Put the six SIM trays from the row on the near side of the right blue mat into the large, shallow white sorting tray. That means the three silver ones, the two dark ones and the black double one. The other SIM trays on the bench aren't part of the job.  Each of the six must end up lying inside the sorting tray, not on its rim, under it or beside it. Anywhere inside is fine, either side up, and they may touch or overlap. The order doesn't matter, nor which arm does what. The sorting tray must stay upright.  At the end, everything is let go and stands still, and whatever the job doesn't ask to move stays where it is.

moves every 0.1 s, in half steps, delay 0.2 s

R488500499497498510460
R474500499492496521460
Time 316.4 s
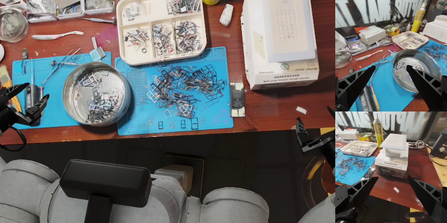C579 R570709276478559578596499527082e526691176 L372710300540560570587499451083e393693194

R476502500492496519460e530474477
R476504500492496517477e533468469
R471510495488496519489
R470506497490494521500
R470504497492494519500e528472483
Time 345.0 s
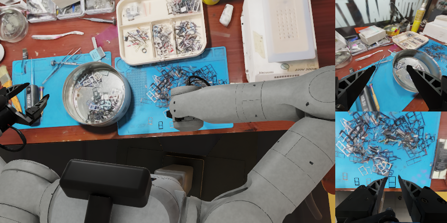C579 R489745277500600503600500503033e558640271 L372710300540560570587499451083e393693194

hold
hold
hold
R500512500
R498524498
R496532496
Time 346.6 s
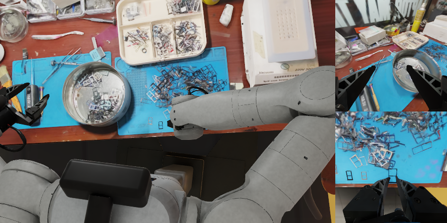C579 R489752272500600500600500502021e556643272 L372710300540560570587499451083e393693194

R502474504
R498444540506500501490
R495422573512498503490
R496446557512498503504
R498482520
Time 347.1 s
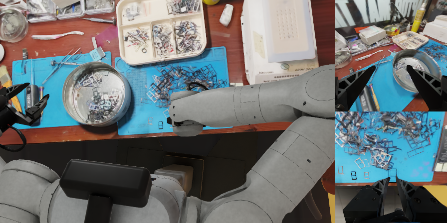C579 R489742279500600503600500503021e557640272 L372710300540560570587499451083e393693194

R500498498500500500490
hold
R500500500500500500504
hold
R498500500500500500490
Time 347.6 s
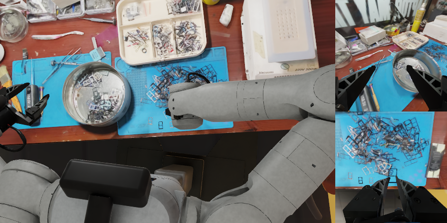C579 R489740281500600505600500503021e558636271 L372710300540560570587499451083e393693194

R494500517502498502490e496504502
R480502564510496503504e493514507
R466500624521494506500e485530510
R463496669525492508490e479542512
R473490690527494505490e477550510
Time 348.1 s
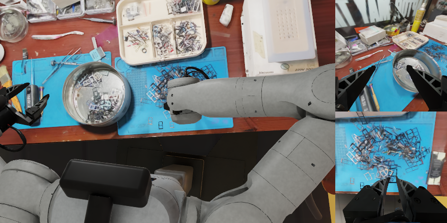C579 R486740294498599513600502507021e556640272 L372710300540560570587499451083e393693194

R491488692526500503504e475554509
R511490672520504502500e475554507
R530496640514508499490e476550502
R536502601508508497490e480542500
R526506556502506498504e486526499
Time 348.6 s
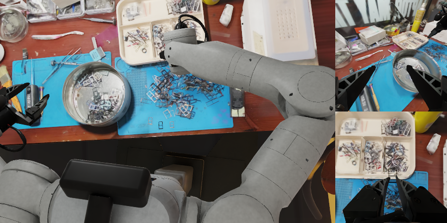C579 R486737338496594533600501509021e551650274 L372710300540560570587499451083e393693194

R510504521e494512501
R500502504500502500490
hold
R498500500500500500504
hold
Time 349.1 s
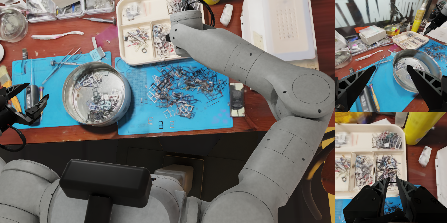C579 R489738345498594534600500506021e549655274 L372710300540560570587499451083e393693194

R498500500500500500490
hold
R500500500500500500504
R500512504
R499524506500500500490
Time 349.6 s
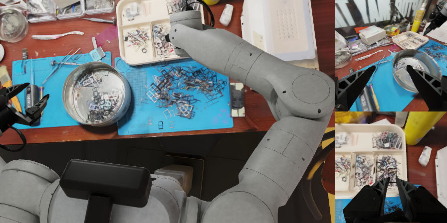C579 R489738345498594534600500506021e549655274 L372710300540560570587499451083e393693194

R498530504
R500532502500500500504
R500532504
R500526502498500500490
R500522502
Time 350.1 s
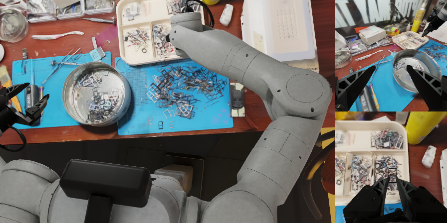C579 R488744347498594535600500506021e547657275 L372710300540560570587499451083e393693194

R500522502500500500504
R500516498500500500514
R500506498500500500506
hold
hold
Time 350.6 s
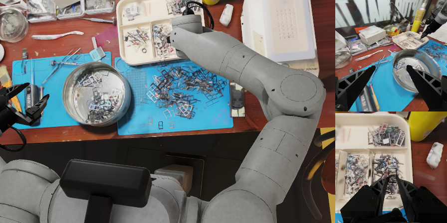C579 R488748347498594534600500506029e545659275 L372710300540560570587499451083e393693194

hold
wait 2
R500484496
R501468490
R497438474
R492416459
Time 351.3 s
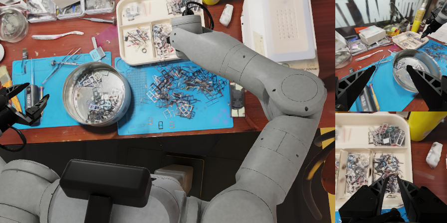C579 R488745346498594534600500506027e547658274 L372710300540560570587499451083e393693194

R489442475
R493478495
hold
hold
R491500491498500502500e498498502
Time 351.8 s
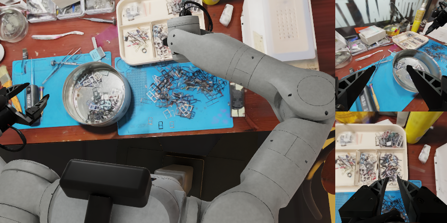C579 R487735341498594534600500507027e551654273 L372710300540560570587499451083e393693194

R461504468495498507500e493492507
R425508433491496509500e484486516
R399514396487494511500e476478523
R402518363483494510500e472472525
R421524339479496506500e470468525
R450528324474498501500e468464525
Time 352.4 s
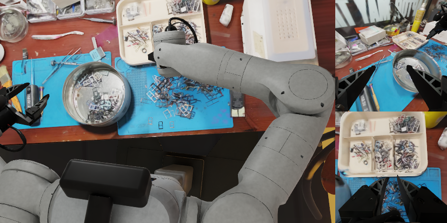C579 R472737325490596527599508506027e547651276 L372710300540560570587499451083e393693194

R484528325473500493500e468464523
R514524338476502486500e468466521
R534520362480504484500e472468517
R540514395484504485500e479476512
R530506439491502489500e487484507
